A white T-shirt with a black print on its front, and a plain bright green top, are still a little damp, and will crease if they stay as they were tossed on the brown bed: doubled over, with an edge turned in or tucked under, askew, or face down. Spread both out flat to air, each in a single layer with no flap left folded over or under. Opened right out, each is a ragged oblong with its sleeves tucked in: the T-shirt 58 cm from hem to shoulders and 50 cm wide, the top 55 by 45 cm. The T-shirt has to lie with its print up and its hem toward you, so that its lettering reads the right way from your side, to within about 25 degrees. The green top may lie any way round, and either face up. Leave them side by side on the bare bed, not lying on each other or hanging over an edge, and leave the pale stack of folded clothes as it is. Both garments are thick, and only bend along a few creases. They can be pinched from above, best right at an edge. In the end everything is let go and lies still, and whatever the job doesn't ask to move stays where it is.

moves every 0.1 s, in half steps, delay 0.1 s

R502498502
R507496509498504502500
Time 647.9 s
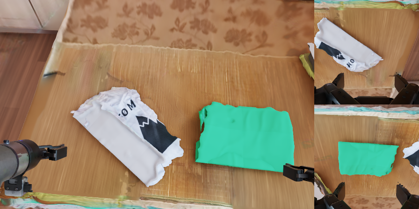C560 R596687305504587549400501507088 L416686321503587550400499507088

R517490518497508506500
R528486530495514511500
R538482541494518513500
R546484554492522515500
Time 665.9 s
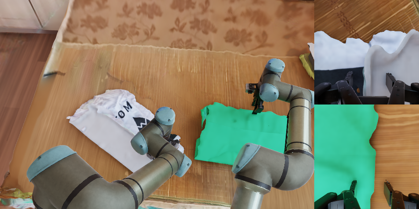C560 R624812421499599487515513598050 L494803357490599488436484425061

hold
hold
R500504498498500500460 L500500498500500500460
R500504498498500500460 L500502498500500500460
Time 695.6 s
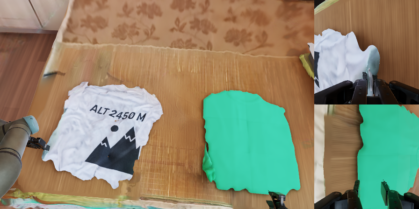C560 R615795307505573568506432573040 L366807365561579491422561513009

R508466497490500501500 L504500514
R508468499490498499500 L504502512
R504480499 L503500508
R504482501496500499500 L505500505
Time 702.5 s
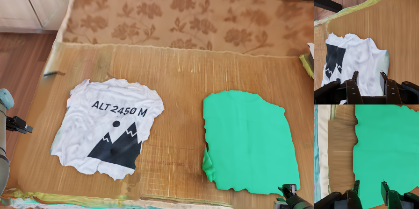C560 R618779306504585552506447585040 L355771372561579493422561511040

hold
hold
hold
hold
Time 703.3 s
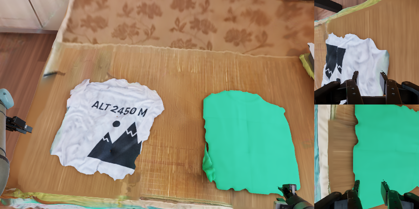C560 R618779306504585552506447585040 L355771372561579493421561511040

done
